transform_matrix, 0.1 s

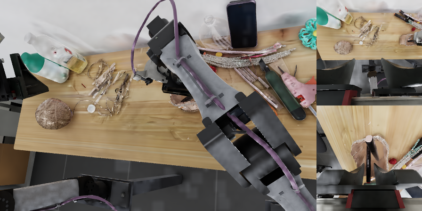R 315 -21 75, -18 28 -94, 98 -3 -20, 31. L 279 353 310, 46 -1 -89, 1 -100 2, 87. Camera 136 -211 703, 20 43 -88, 8 -90 -42
right matrix: 0.084 0.979 -0.183 0.315 0.959 -0.029 0.283 -0.021 0.272 -0.199 -0.941 0.075; gripper: 0.031
left matrix: 0.887 0.010 0.462 0.279 0.016 -1.000 -0.009 0.353 0.462 0.016 -0.887 0.310; gripper: 0.087

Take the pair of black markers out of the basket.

right matrix: 0.082 0.980 -0.181 0.315 0.957 -0.027 0.288 -0.021 0.277 -0.197 -0.940 0.077; gripper: 0.027
